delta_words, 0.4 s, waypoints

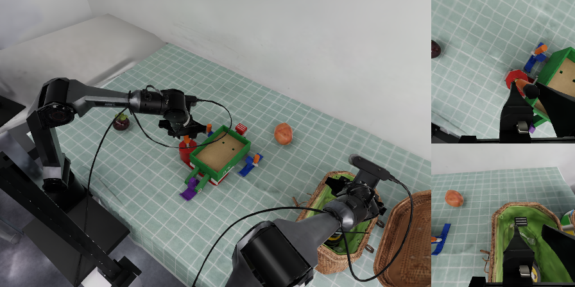R 362 675 365, 39 76 52, 79 1 -61, 48. L -100 703 593, 3 94 35, 99 2 -15, 40. Camera 826, 0 79 62, 100 1 0

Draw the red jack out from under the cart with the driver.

R right 0 open 1 L right 1 up 1 away 3 cw 38 open 1
